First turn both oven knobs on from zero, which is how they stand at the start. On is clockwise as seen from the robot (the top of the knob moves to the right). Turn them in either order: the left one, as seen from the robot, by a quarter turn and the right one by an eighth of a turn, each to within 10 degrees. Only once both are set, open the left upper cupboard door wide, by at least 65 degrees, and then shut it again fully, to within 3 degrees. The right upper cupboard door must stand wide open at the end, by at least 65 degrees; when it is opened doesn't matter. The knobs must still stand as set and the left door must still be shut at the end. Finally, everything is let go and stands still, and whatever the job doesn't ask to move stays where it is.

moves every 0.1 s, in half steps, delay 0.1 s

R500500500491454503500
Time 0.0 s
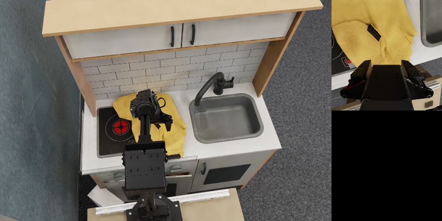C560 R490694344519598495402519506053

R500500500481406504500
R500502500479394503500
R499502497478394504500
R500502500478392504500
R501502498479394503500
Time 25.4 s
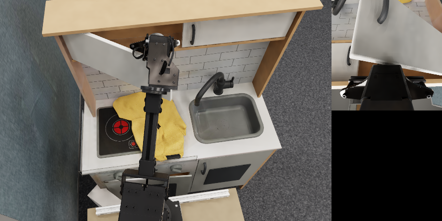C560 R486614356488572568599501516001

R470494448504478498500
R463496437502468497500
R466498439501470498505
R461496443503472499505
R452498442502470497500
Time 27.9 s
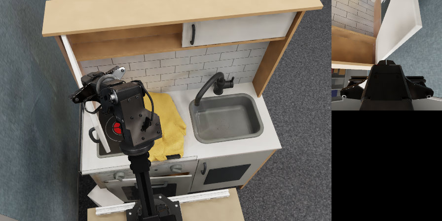C560 R459601323448562558574500567002

R498498496
R497498498
R497498498
R497498498
R497496498
R497498498
R497498498
R498498496
R498498496
R480498484504490498500
R465498474506484499500
R448508463501474498500
R443516462497472498500
R446528462496474495500
R454536464496476492500
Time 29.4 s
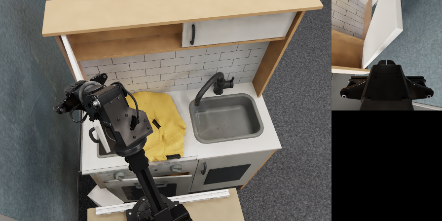C560 R450605319444566550565499576002

R480538477492484490500
R502538489492492490500
R529520503496510495500
R547504512501522498500
R558496517503528499500
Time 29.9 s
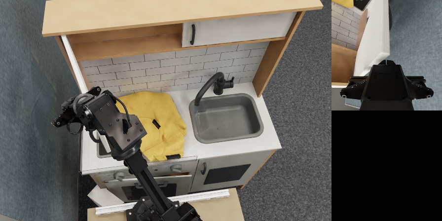C560 R449613317447572545565500576002

R564496523503534499500
R562500530503536499500
R557500531504536498500
R558498536504538498500
R556496542503538499500
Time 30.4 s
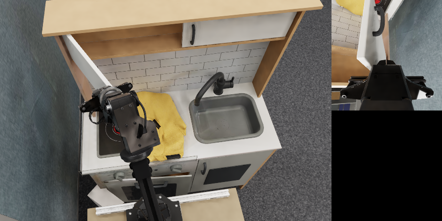C560 R463613324463572558585500553002

R560494547504538498500
R561494553504538498500
R539498536501524498500
R534502539506520502500
R538502552512522503500
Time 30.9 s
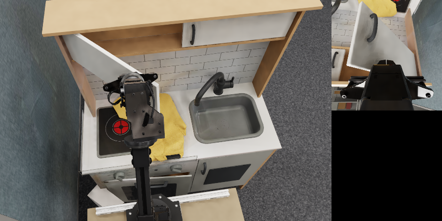C560 R476612334481571568596498529002

R537502546511522502500
R533518548509516501500
R533526556513514502500
R533530558513512502500
R528534559512508501500
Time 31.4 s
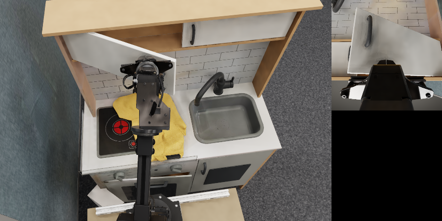C560 R485614347492561579599498511002

R521534562513506499500
R518536563511504498500
R513538564511502498500
R512534565513500499500
R508534563511498498500
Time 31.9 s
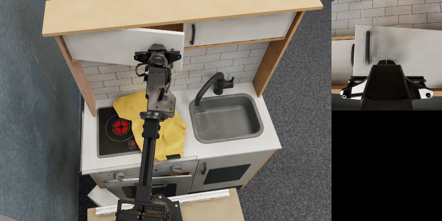C560 R490622362497551586600499504002

R503530564507498497500
R492520567502494497500
R488510550502494497500
R493500536502496497500
R491494518502494497500
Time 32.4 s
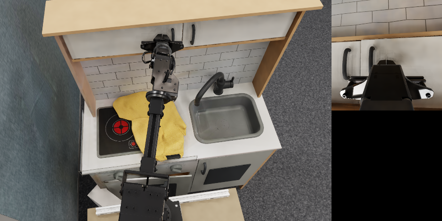C560 R492628376498548588600500503002

R489498509502494497500
R496498492
R503498478502498497500
R517496456501496498525
R526498440501494498525
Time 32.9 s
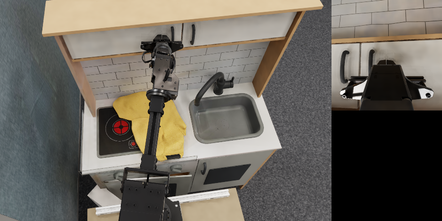C560 R492629376496549587600499505008

R524492456502498497513
R538500475502496497500
R554508481501490498500
R563512482500494500500
R565510503501496498500
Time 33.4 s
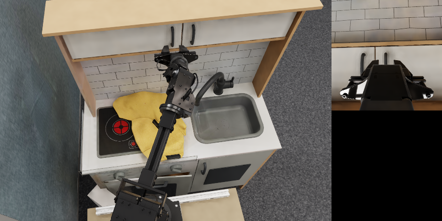C560 R501629367491548587599500511026

R554508520502494497500
R550508526501494498500
R529504517501494498500
R514504522
R501500527
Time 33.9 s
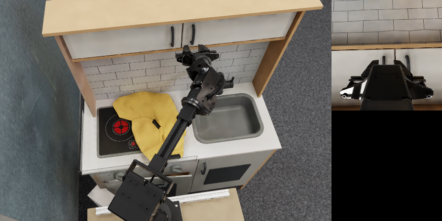C560 R512631370488548587599501514026

R496500528
R497498522
R491498521
R493496517503496495500
R492498516
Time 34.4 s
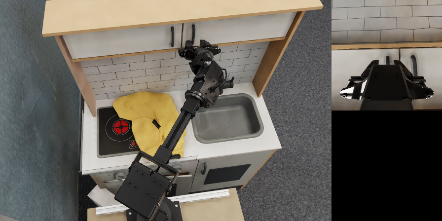C560 R513632375487548587599500515026

R492494516
R491496518
R493496514
R492494509
R491496506
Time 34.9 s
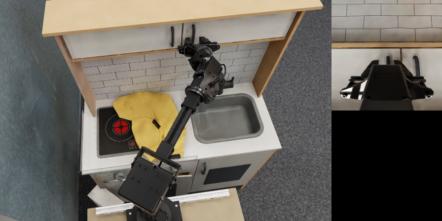C560 R513632378487548587599499516026

R492496504
R492496504
R495494504
R494496506
R493496503
R493494503
R493496503
R493496503
R493496503
R492496504
R491496503
R493496503
R489494509503498499474
R484492513503498499474
R486494510503498499488
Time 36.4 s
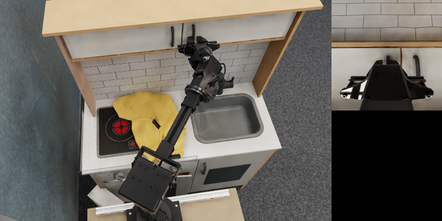C560 R512632378487548587599498516010

R491494506503500499494
R497494491503498499494
R499492473504498501494
R508494452504496501494
R515498435504496501494
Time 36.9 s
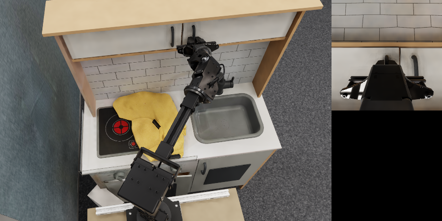C560 R512632376486547587599498516007

R525500427504496501494
R529498428504498501494
R527498441504500501494
R531498443504500501494
R538498439504500501494
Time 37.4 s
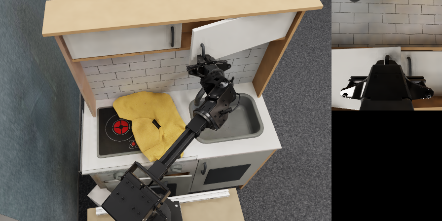C560 R517632361482544588598499521007

R538498443504502501494
R544498448506502499494
R554500445506502502494
R551498452506502502494
R548496460506504499494
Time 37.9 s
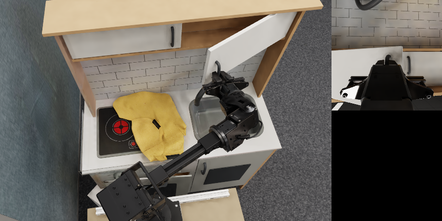C560 R526632348478541589597499525008

R542494463506502499494
R529496460504506498514
R515494460504510498510
R491494456502522497507
R469496453502530497500
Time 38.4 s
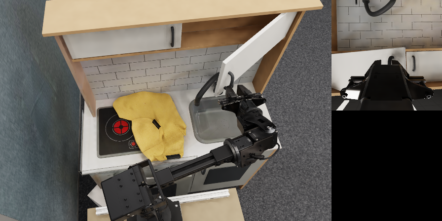C560 R533633339481539590598502520018

R449490468503532495488
R441492487503534495488
R432490512504530493500
R423488528506526494500
R428486546507518493505
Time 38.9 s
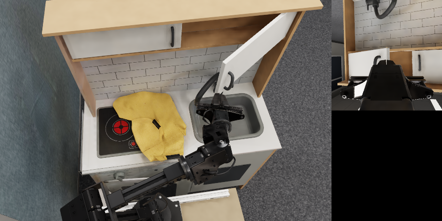C560 R523632335513538591599501486001

R439488555507512493505
R459488569506508494505
R479488575505508496500
R508492556502512497500
R533498534499516497500
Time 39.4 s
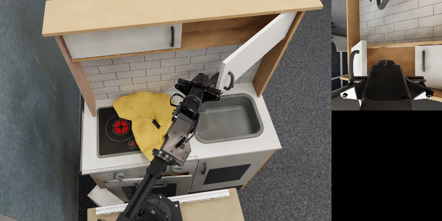C560 R517630347532535588594498466002

R538498497501512498500
R532502471
R544498452499506497500
R557502444498512499500
R552496448501512498500
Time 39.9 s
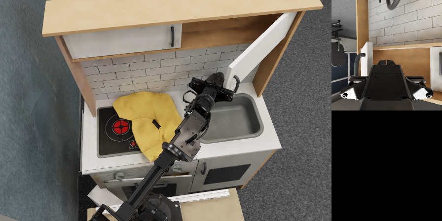C560 R526631345538536585592499460002

R557498454499512497500
R563498456498510496500
R564496459499512497500
R569496462499512497500
R569498465499510497500
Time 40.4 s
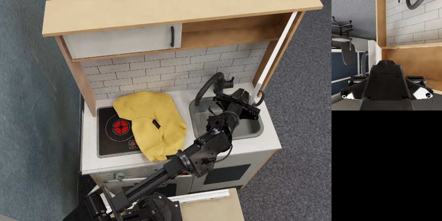C560 R539630334545535582588500452002

R567498465499512497500
R568500471499512497500
R571498473499510497500
R566500474499508497500
R562500479498508496500
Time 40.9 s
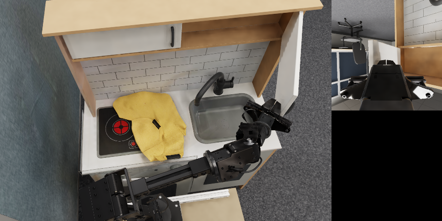C560 R556630327552535578583500444002

R562498483498506496500
R543500490
R525500495
R484492502498498496514
R454484508498498496514
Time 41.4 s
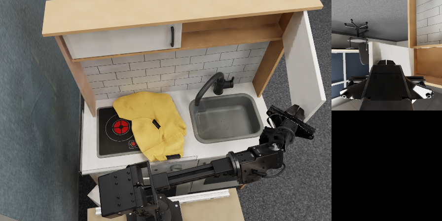C560 R566630324555535575581500441005

R433472506499498497529
R423452504501496496523
R434436502502496494528
R447430500502496494517
R470450502502498494508
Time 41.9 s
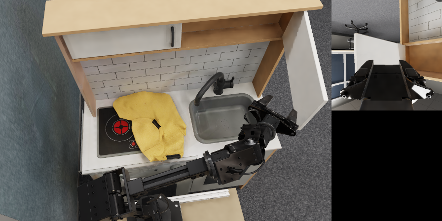C560 R554623323556537575580500440049

R483478503501496496500
R493494503
R497498505
R498494503
R495494504
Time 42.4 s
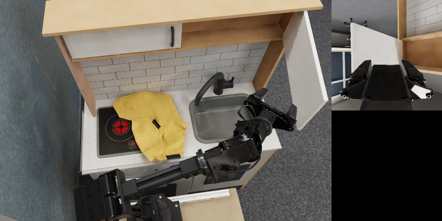C560 R551619323556536575580499441053

R495494504
R495494504
R495496504
R495494504
R495494504
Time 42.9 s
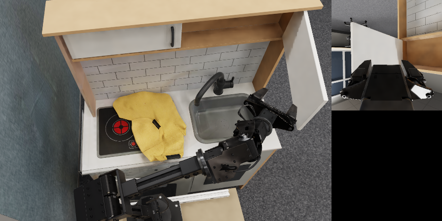C560 R551619323556536575580499441053

R495494504
R496494502
R495494504
R494494506
R495496504
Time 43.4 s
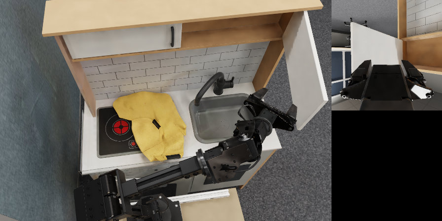C560 R551619323556536575580499441053

R495494504
R495494504
R495494504
R496494502
R495494504
R495496504
R495494504
R495496504
done
